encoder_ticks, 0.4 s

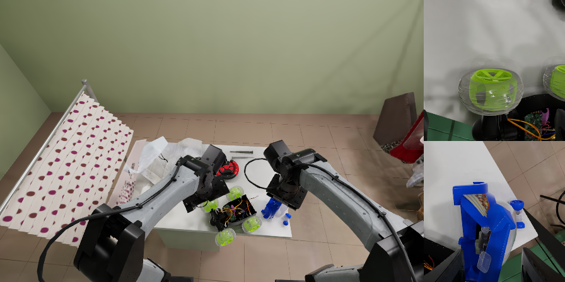R joints 23 82 65 -69 9 56, 243 -156 123, 13 -11 -99, -56 -83 2, 46. L joints -30 84 61 -55 -2 -55, 256 91 99, 19 -7 -98, 42 -89 15, 97. Camera -84 54 788, 65 3 -76, 3 -100 -1
2304,2984,2792,1262,2145,2684,46,1707,3007,2742,1422,2026,1418,97

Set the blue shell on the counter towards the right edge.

2305,2982,2794,1264,2142,2687,2,1707,3007,2742,1422,2026,1418,98
